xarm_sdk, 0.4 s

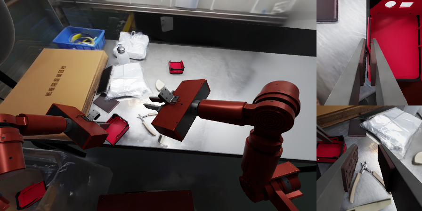R 507 -31 160, 49 62 -61, 80 -59 5, 24. L 482 147 39, 36 -27 -89, -60 -80 -1, 4. Camera 281 -31 512, 52 -6 -85, -5 -100 5
right.set_servo_cartesian([507.3, -30.9, 160.3, 175.2, -52.0, 57.5])
right.set_gripper_position(219)
left.set_servo_cartesian([482.3, 146.8, 39.3, -179.6, -26.7, -37.2])
left.set_gripper_position(35)

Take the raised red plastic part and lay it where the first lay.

right.set_gripper_position(215)
left.set_servo_cartesian([482.3, 146.0, 35.6, -179.6, -26.9, -37.1])
left.set_gripper_position(0)
